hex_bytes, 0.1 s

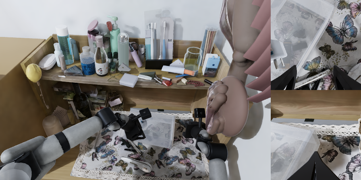R 266 674 540, -22 45 87, 97 18 16, 0. L 43 672 479, 60 78 16, 29 -2 -96, 52. Camera 803, 1 65 76, 100 -2 0

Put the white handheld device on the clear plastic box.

800800800800800800FFF7BB86880076D81B8B66F6
